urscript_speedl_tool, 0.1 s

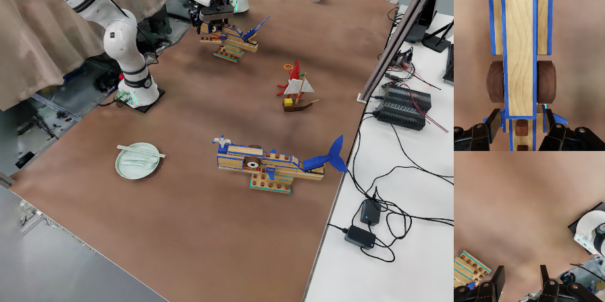R -96 545 979, -21 95 24, -91 -10 -40, 48. L -29 731 1353, 0 100 0, 49 1 87, 59. Camera 901, -1 82 57, 100 1 0

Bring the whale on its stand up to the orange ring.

speedl(in_tool([0.002, -0.027, 0.017, 0.02, 0.08, -0.06]), a=5) # right
rq_move(129) # right
speedl(in_tool([0.000, -0.013, -0.003, 0.03, 0.02, -0.03]), a=5) # left
rq_move(95) # left
